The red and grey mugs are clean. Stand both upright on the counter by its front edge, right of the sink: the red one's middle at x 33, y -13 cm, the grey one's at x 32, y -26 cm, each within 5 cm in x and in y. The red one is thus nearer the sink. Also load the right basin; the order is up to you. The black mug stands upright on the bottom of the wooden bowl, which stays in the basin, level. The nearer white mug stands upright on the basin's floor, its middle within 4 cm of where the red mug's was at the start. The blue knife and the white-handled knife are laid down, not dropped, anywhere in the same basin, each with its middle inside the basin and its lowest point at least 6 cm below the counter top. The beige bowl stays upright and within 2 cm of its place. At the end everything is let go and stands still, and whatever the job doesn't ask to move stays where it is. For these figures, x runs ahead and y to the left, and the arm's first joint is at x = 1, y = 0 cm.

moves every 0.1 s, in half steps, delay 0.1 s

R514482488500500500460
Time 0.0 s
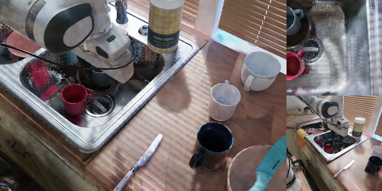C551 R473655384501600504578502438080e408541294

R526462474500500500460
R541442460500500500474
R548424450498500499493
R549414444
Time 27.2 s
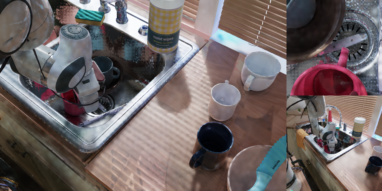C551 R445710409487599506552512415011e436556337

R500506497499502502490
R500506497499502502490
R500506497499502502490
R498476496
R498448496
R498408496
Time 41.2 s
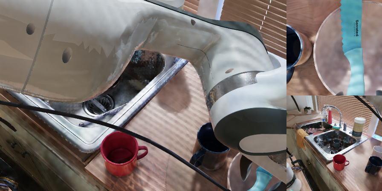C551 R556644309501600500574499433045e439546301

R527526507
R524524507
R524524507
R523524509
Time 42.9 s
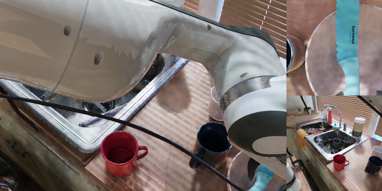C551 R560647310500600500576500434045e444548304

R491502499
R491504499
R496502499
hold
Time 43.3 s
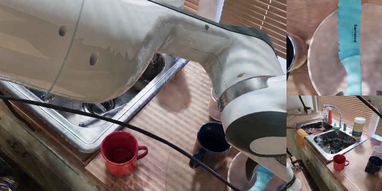C551 R559648310500600500575500434045e444548303

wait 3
R514514508
R527530517500502500500
R532542518
R534552514
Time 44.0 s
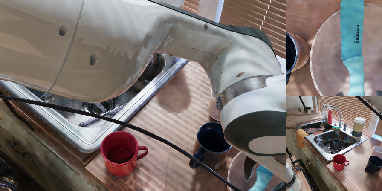C551 R559648311499600501576501435045e444548304

R536552508
R535548503
R532534500
R529522501
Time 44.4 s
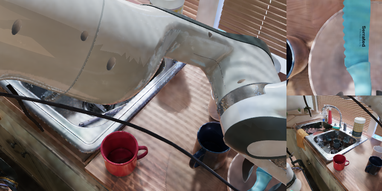C551 R560654313498600501575502434045e447550305

R527512500
R526508501
R526508501
R526510501
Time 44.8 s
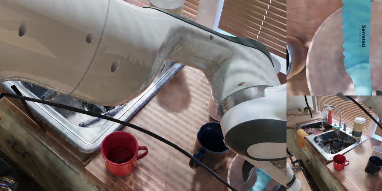C551 R560655313498600501575502434045e448550305

R524510500498502496460
R519510501498502499460
R512508501498502499469
R506506499499502502475
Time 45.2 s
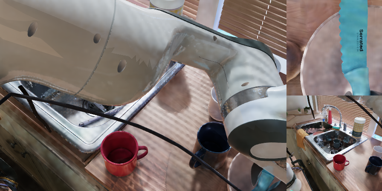C551 R563655313500600500575500434025e449551306

R500506497499500502475
R497506498499500502475
R492482497
R490456497
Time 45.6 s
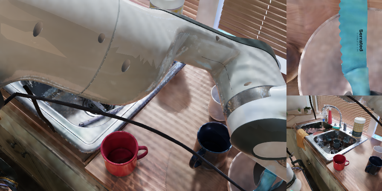C551 R564655313501600500575500434025e450551306

R487432498
R485408497
R483418496
R480434493
R478456489
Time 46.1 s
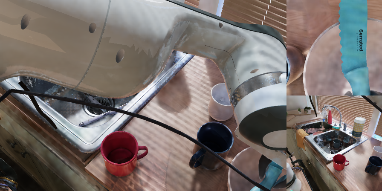C551 R565648314500600501575501434025e449551306

R477472488
R478478489
R478478489
R480478490
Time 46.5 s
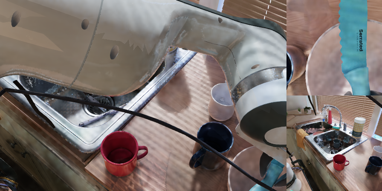C551 R564646314500600501575501434025e448550305

R485480494
R487488498
R490498500
R494506501
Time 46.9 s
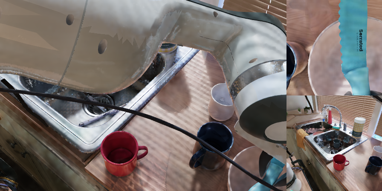C551 R563643312500600500575500434025e446549304

R498508503
R502506504
R506502502
R509500501
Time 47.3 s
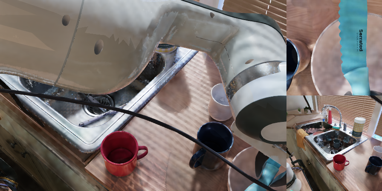C551 R561644313499600500575501434025e445549304

R508500499
R508500499
R508500499
R507502500
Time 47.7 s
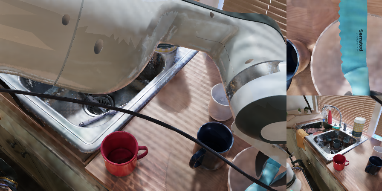C551 R561644313499600500575500434025e445549304

R506502502
R504502501
R504502501
hold
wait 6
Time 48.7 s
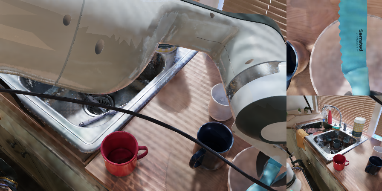C551 R562644313500600500575500434025e445549304

hold
hold
hold
hold
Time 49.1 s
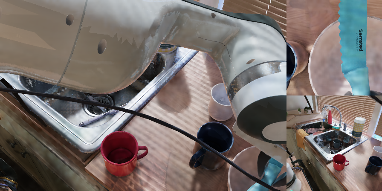C551 R563644313500600499575500434025e445549305

hold
R492474504
R486448510
R466444527498500499490
R443446545497500498490
R421466559495498497490
R406488566
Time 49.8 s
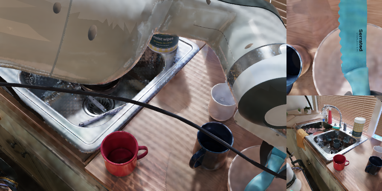C551 R562638316502600498575497434025e443548304

R398504564498498496490
R400514561496498495490
R401516560497496493490
R403516561499496492490
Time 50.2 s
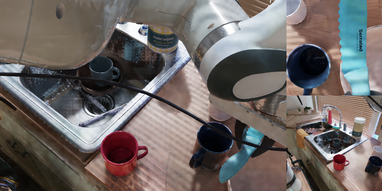C551 R552638327503600495576495435025e436545303

R404516559499496492490
R405514558499496492490
R405514558497496490490
R405512558497498490490
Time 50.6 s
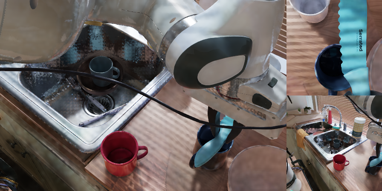C551 R541641336506600493577491436025e429543301

R407514559497498490490
R408514557499496492490
R409514555499496492490
R410514554497496490490
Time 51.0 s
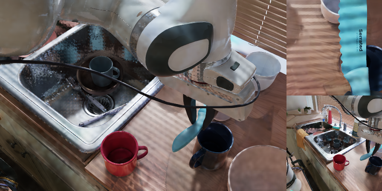C551 R531644347509599491577488437025e424542300

R410512554497496490490
R410512554497496490490
R411512552497496490490
R412514551497498490490
